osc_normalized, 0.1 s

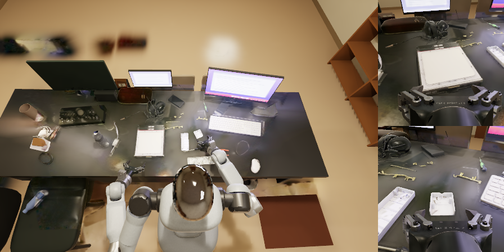R 518 -111 34, 76 31 -57, 38 -93 0, 86. L 295 348 140, 78 -20 -60, -24 -97 2, 102. Camera -92 27 1413, 46 -3 -89, -2 -100 2

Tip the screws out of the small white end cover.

[0.028, 0.026, -0.028, 0.002, -0.001, 0.011, -0.69, 0.000, 0.000, 0.000, 0.000, 0.000, 0.000, -1.00]
